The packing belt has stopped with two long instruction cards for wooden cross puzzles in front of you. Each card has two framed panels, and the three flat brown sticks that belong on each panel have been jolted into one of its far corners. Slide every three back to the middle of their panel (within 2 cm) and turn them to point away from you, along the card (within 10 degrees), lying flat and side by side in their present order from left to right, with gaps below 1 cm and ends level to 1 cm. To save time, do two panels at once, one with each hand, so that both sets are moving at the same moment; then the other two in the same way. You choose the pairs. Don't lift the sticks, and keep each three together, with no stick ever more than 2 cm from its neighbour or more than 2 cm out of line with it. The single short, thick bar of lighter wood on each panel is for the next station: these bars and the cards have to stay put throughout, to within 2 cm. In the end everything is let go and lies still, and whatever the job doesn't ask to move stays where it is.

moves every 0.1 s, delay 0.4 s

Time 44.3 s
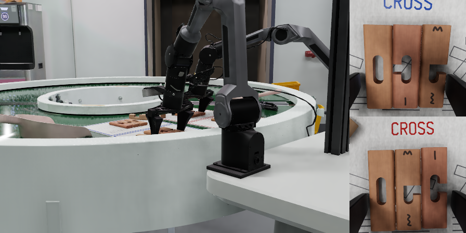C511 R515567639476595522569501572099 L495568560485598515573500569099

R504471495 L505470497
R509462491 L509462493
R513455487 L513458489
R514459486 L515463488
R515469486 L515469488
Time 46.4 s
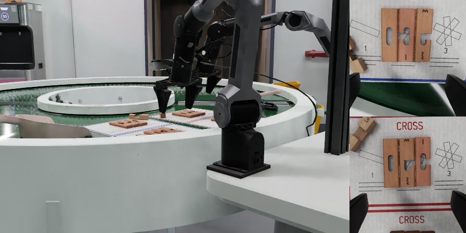C511 R522548633477595523569500572099 L501549554485598515572500569099

hold
hold
hold
hold
hold
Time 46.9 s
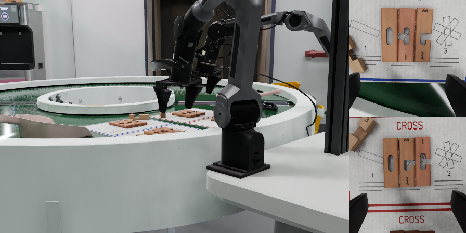C511 R522548633477595523569500572099 L501549554485598515572500569099

hold
hold
hold
hold
hold
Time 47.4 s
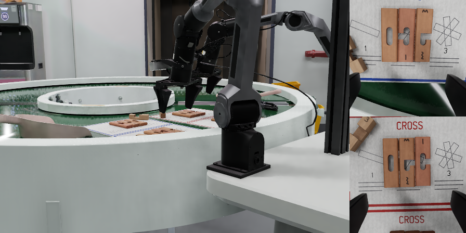C511 R522548633477595523569500572099 L501549554485598515572500569099

done
